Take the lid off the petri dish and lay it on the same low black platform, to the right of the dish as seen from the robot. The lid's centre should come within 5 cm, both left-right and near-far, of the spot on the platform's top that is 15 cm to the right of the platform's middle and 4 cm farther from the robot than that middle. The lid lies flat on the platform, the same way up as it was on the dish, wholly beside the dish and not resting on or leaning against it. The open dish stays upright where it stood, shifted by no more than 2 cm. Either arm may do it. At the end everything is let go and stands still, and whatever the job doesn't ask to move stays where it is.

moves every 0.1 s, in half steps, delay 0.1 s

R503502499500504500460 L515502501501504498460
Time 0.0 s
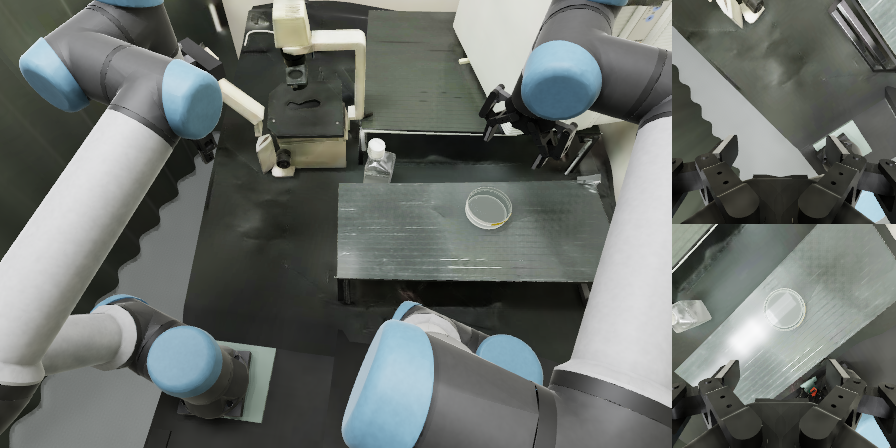C559 R576643372501600500572499431085 L435646379499600499571501430085

R504504500500508500460 L528504502501508498460
R512510499500518500460 L566510505501518494460
R518518500500528500490 L601518505502528492490
R525530498500540500464 L644530508501540489463
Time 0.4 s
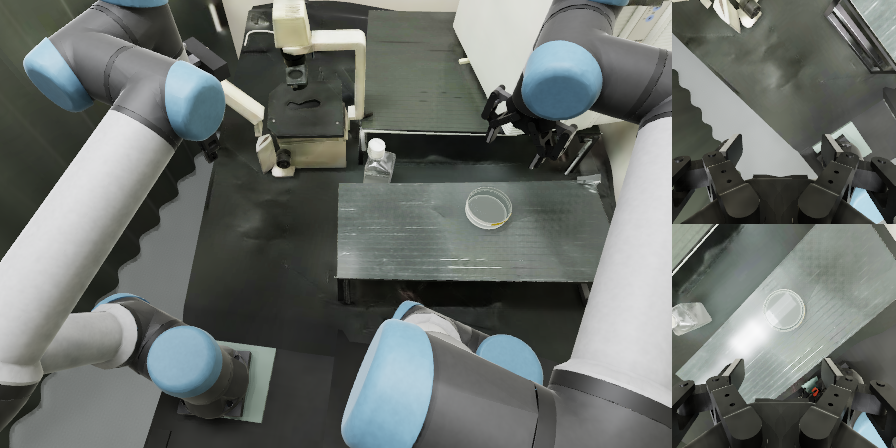C559 R577643372501600500569499428062 L440646380500600500568500427061

R532542497500550500478 L677540510501548485479
R535552496499558502492 L702550511501556485494
R539560496499562502495 L719558510501560483495
R539566496499564502500 L728566509501564483500
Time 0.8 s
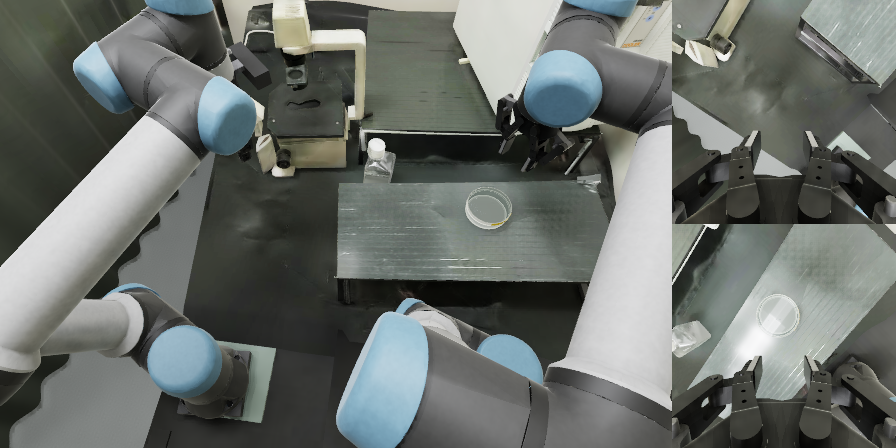C559 R580648372501600500553499415040 L461650381506600501552497415040

R540572494499566502500 L732570509502564481500
R540576494500566500500 L735574508502564481500
R540580494500566500500 L735578508502564481500
R540584494500566500500 L735580508502566481500
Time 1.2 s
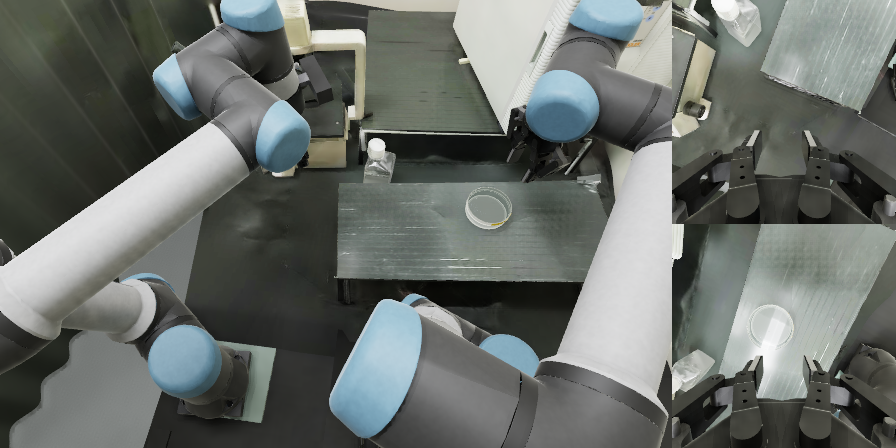C559 R585656372501600500528500404040 L489658383515599499527495404040

R539586496499566502500 L735584508501566483500
R540588494499566502500 L735586508501566483500
R540590494499566502500 L735588508502566481500
R540592494499566502500 L733588507502564481500
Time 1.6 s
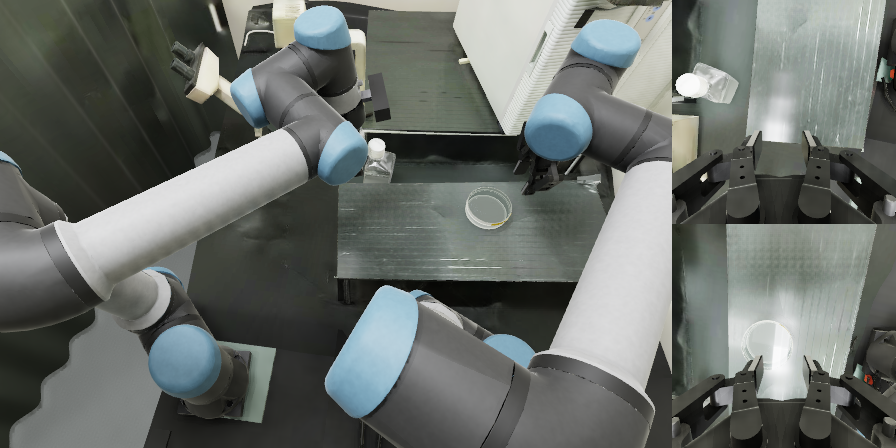C559 R590665371501600500501500400040 L517667385521598495500495400040

R539594496499564502500 L730588508502564481500
R537592495499562502500 L719586508501560483500
R535590496499558502500 L710584508501558483500
R530582497499552502500 L684576507501550485500
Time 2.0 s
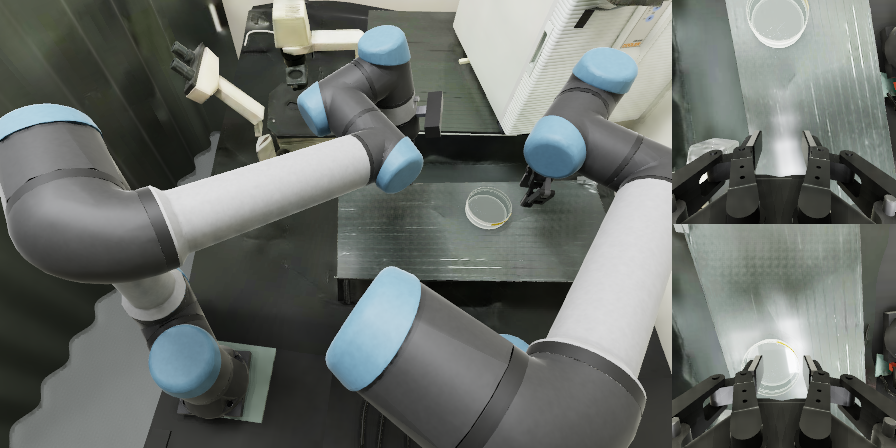C559 R595676371501600500475500403040 L544677386527596490474497403040

R527574495499546502500 L663568506501546487500
R520558496499536502500 L626554504501536489500
R515546496500528500500 L596542503502528492500
R509532495500518500500 L564530501500518496500
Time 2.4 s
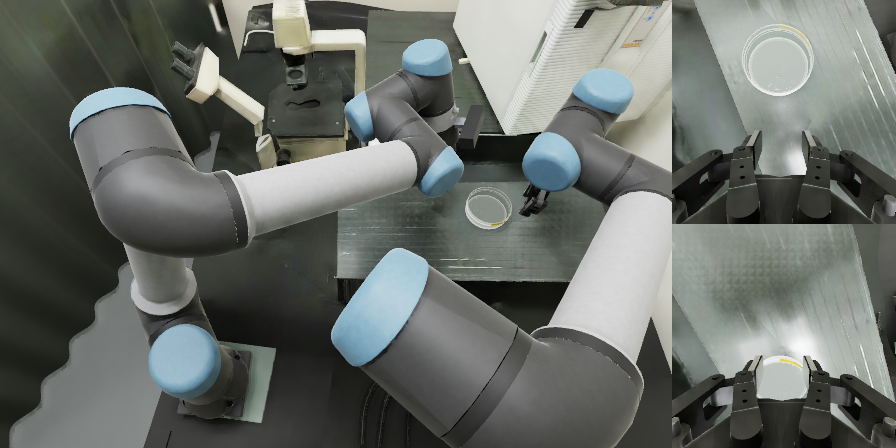C559 R598683371500600500458500409040 L562685387530594485458499409040

R506522496500510500500 L538518500499510497500
R502514496499506502500 L521512499
R499510497 L510508498
R499508497 L505506498
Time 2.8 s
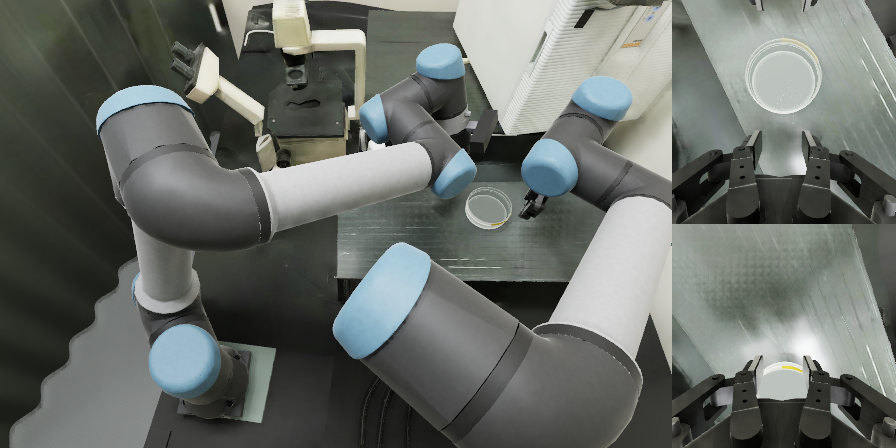C559 R599685371501600501454501411040 L567686388530594484454500411040

R499508497 L504504497
R499506497 L504504497
R499504497
hold
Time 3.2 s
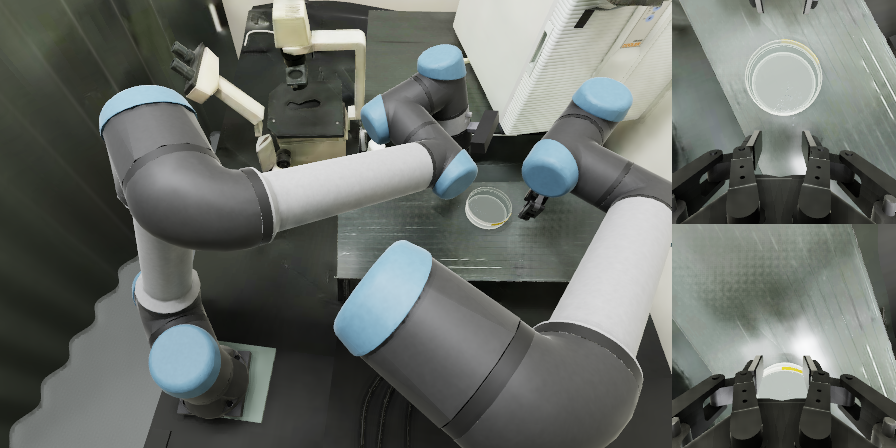C559 R599686371500600500454500411040 L567687387530594484454500411040

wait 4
R499516502 L503512499
R501532503 L507526494
R498544504 L511538492
R497552505 L511548490
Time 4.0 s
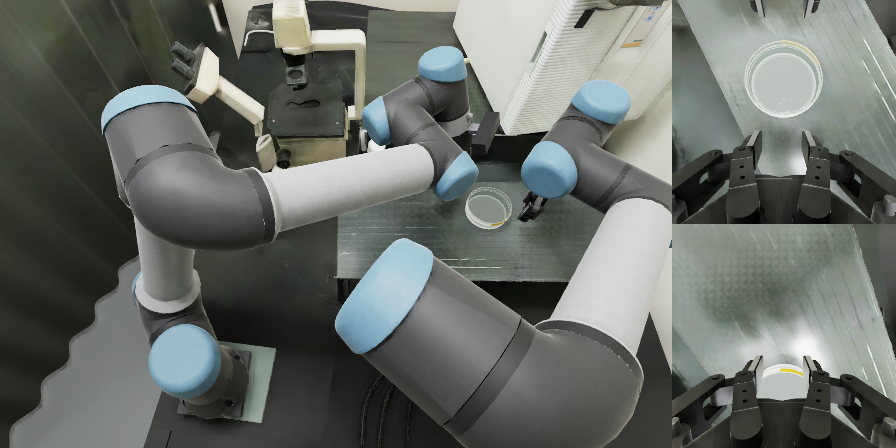C559 R599688371500600500453500412040 L568688387530594484453500412040

R492548507 L514548489
R487542509 L514544489
R481528511 L516532490
R479518512 L517522488
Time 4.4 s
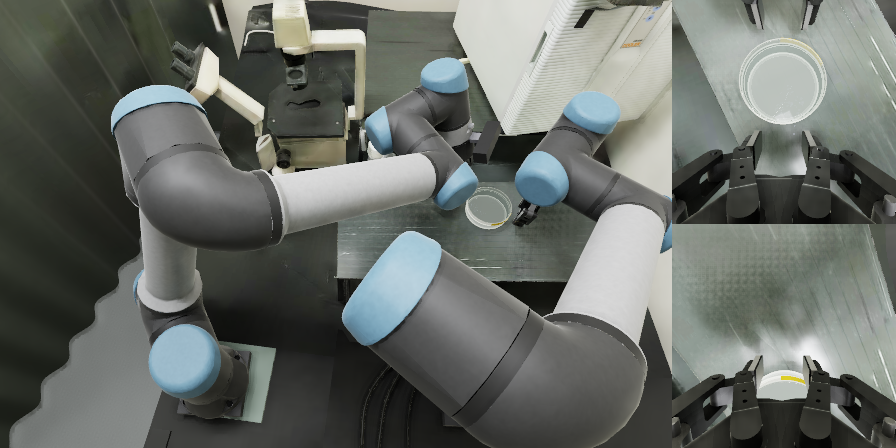C559 R598694371500600500453500412040 L570693386531594484453500412040

R479510512 L516514490
R481504511 L516510490
R485502508 L510506493
R490500507 L506504496
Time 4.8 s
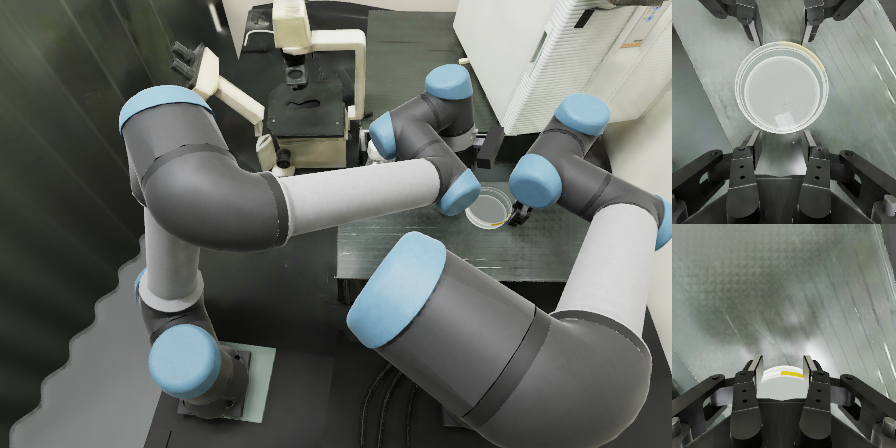C559 R596695373500600500453500412040 L572695384530594484453500412040

R494494504 L505496498
R494488504 L504490497
R496472505 L504474495
R496458505 L504460495
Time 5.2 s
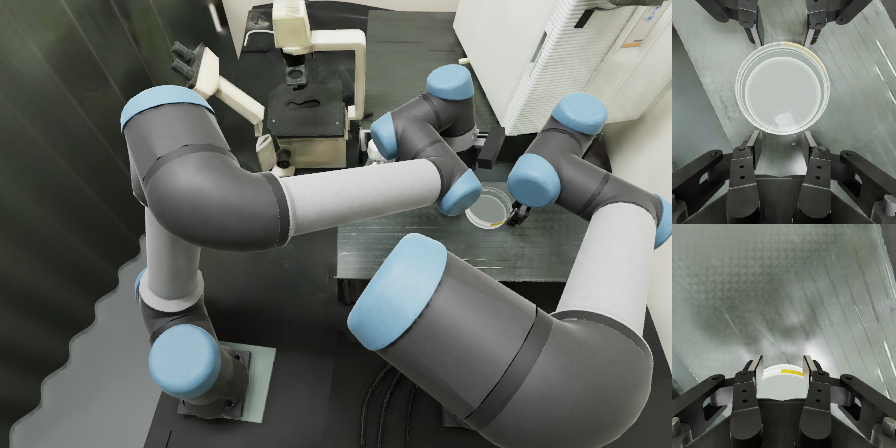C559 R596694372500600499453499412040 L572695385530594484454500411040

R496452505 L504454495
R496452505 L504450495
R496462505 L504460495
R496474505 L504470495
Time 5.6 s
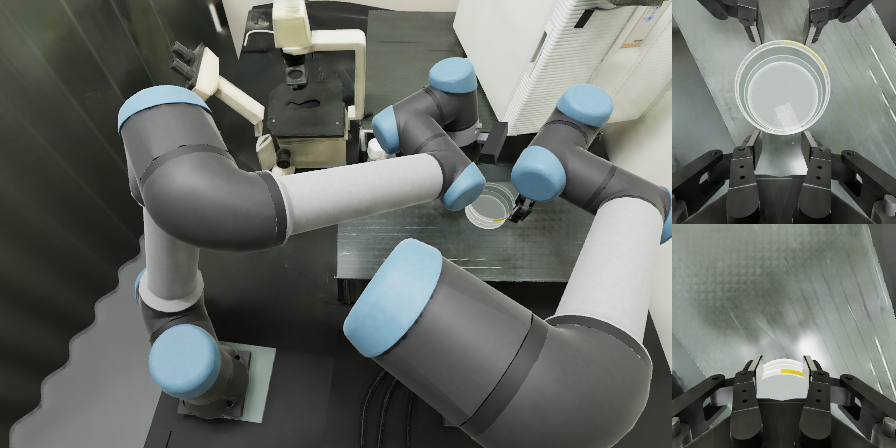C559 R596690373500600499453499412040 L572690385530594484454499411040

R496482505 L504478495
R496490505 L503484495
R496492505 L503488495
R496494505 L503488495
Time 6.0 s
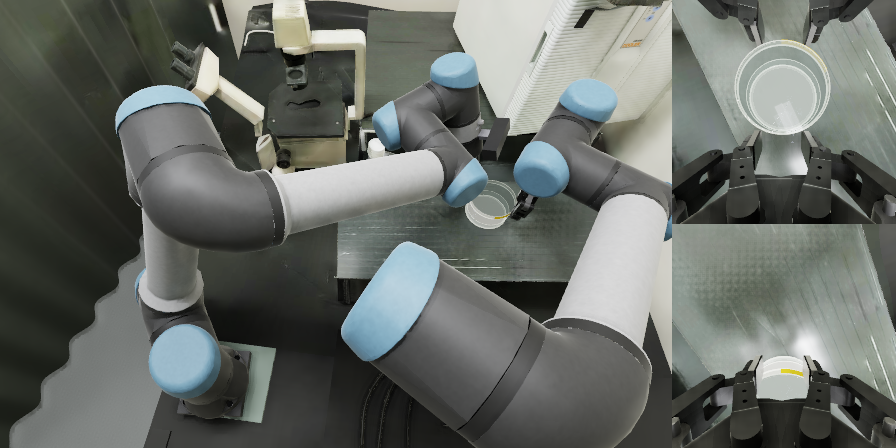C559 R596688373500600499453499412040 L572689385529594484454499411040

R496494505 L504490495
R496494505 L504490495
R496494505 L504490495
R496494505 L504490495
R496496505 L503490495
R496496505 L503492495
R496496505 L503492495
R496496505 L503492495
R496496505 L503492495
R514496502 L520492494
R532496502 L539492492
R569496499 L576492489
R599496496 L608494486
R625496492 L633494485
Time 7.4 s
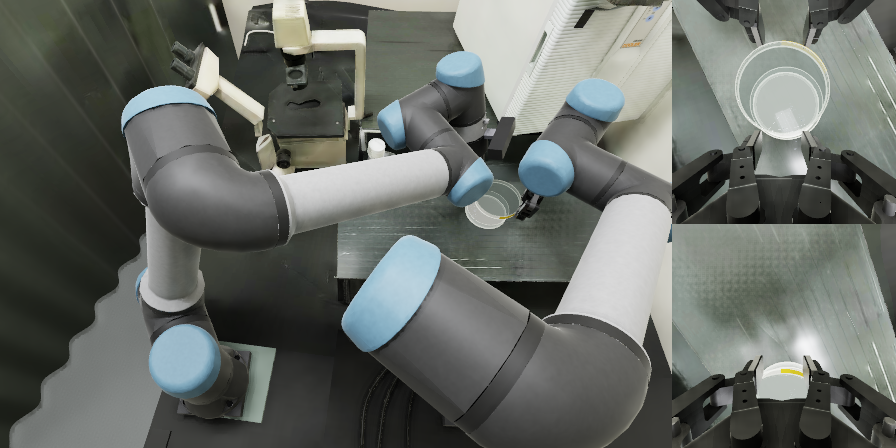C559 R601688372500600499453499412040 L577688384530594484454500411040

R641496491 L648496481
R644502490 L651502480
R641506491 L650506482
R619520492 L627522484
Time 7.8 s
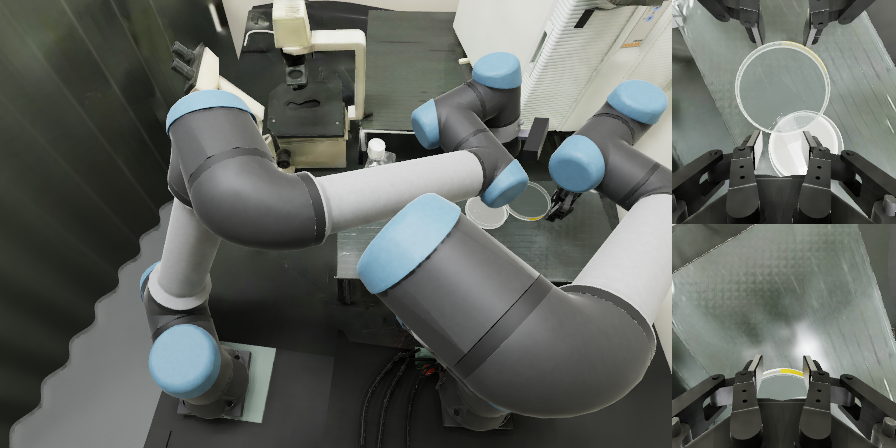C559 R618688371500600500453500412040 L594688383530594484454500411040

R597534495 L604534485
R563546497 L572544487
R538554500 L544550490
R519552502 L526546492
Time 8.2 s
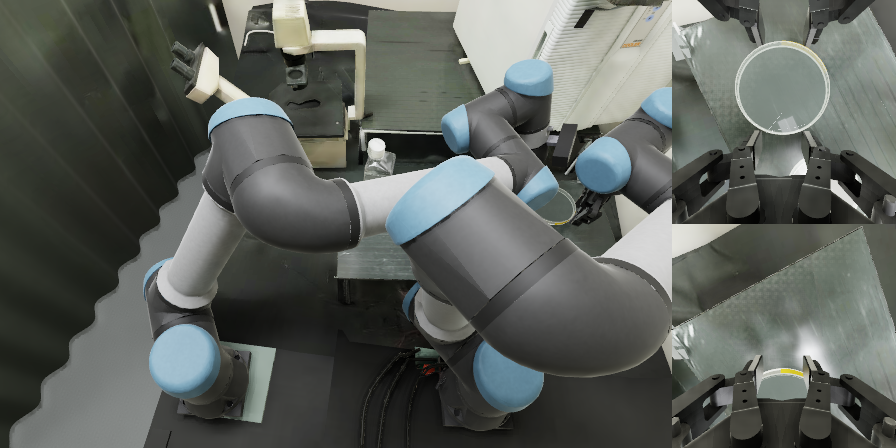C559 R629692370500600500453500412040 L605692382530594484454499411040

R508550502 L514542493
R501538503 L510532493
R497530501 L505524494
R497520501 L505516494
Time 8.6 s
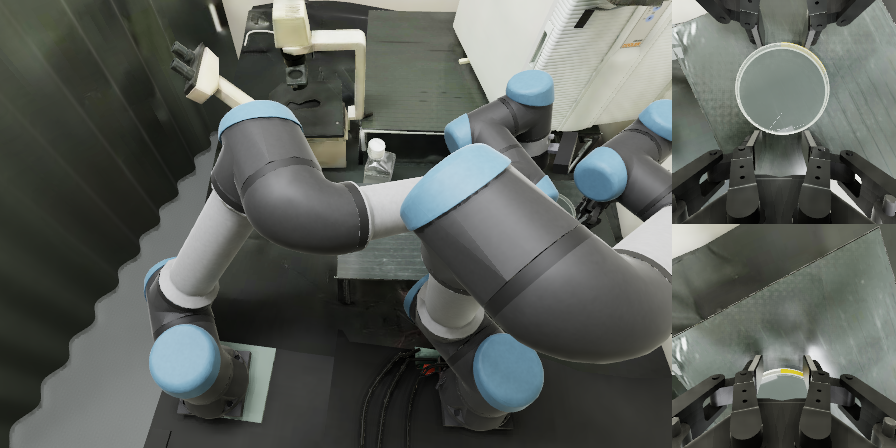C559 R630697370500600500453500412040 L607697382530594484454500411040

R496512503 L503510493
R496508503 L503506493
R496504503 L503504493
R495504502 L503502493
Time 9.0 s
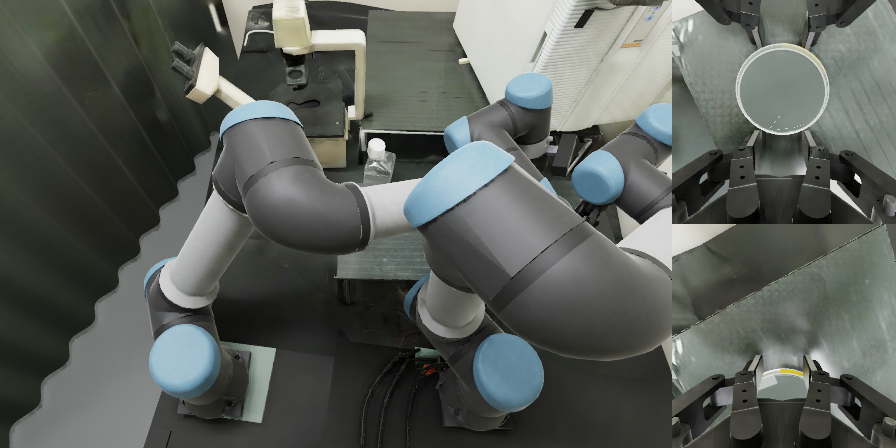C559 R630699370500600500453500412040 L607698382530594484454500411040

R495502502 L503502493
R495502502 L503502493
R495502502 L503502493
R495502502 L503502493
R495502502 L503502493
R495502502 L503502493
R495502502 L503502493
R495502502 L503502493
R501502498 L497502496
R506502496 L494502499
R506494496 L492496498
R508486497 L491488500
R508464497500500500540 L490462502500500500540
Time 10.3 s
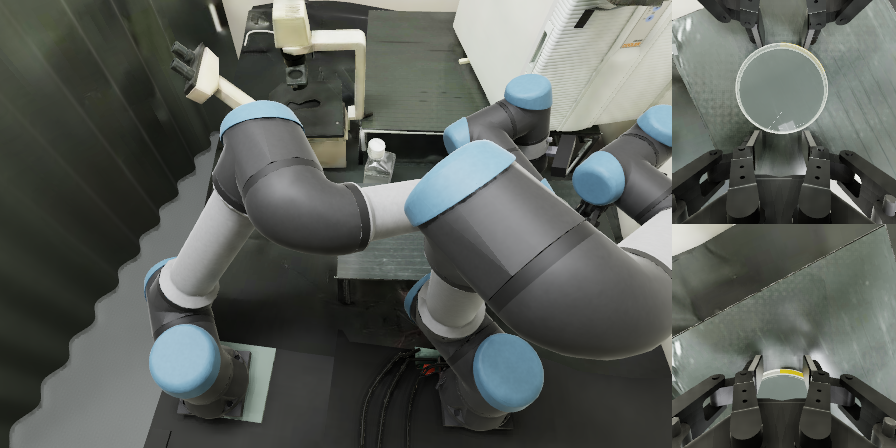C559 R631699369500600500453500412040 L607698382530594484454500411040

R511442496500500500540 L489440506500500500540
R513408495501500498540 L477406511500500500540
R516382494501500498540 L465380519500500500540
R516366494501500498536 L451364525501500498537
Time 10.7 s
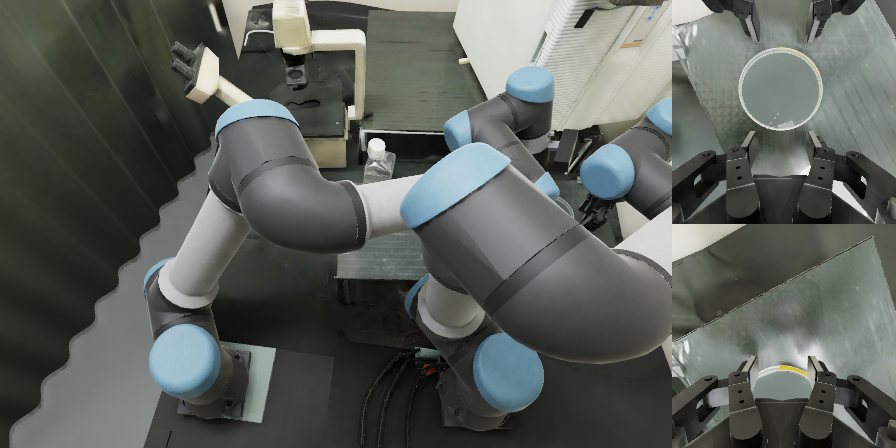C559 R632692369499600500453499412063 L605691382530594484453499412063

R516360494501500498522 L439358531501500498522
R513378495501500498508 L442374530501500498507
R513396495501500498505 L448394526501500498505
R510428498 L462426520
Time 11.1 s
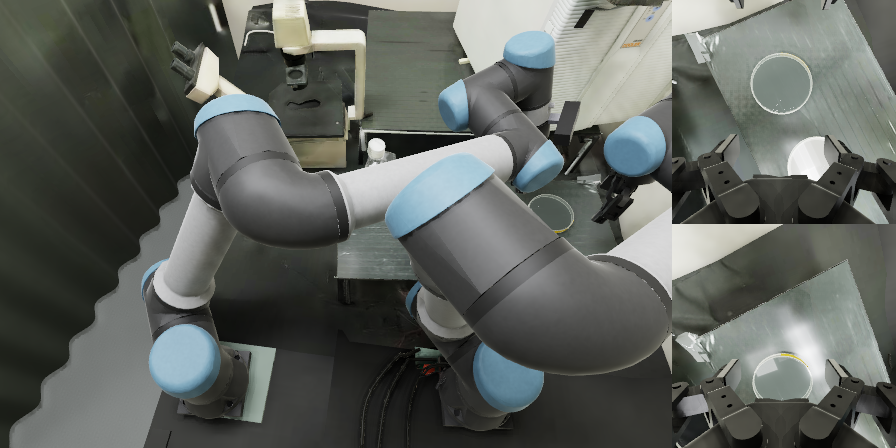C559 R633677368499600500453499412085 L599676386530594484453500412085

R507454499 L474450512
R504472500 L483470508
R504484500 L489480504
R504488500 L494488504
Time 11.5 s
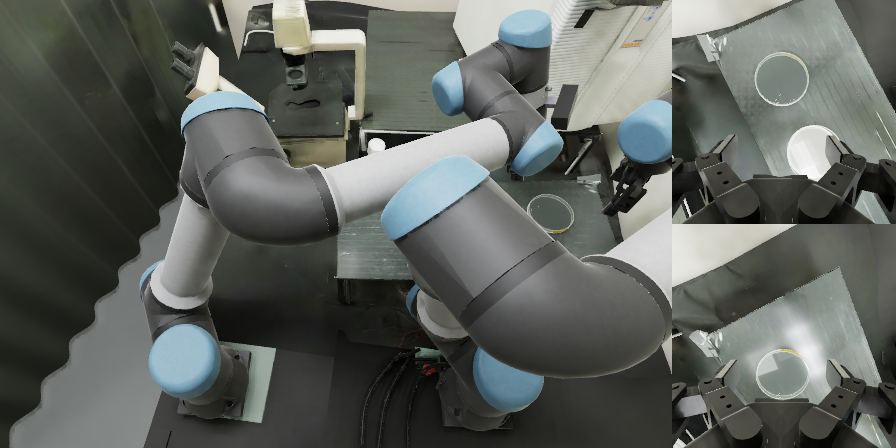C559 R634672368499600500453499412085 L596671387530594484453500412085

R504492500 L497494501
R502492501
R502496501
L503504499
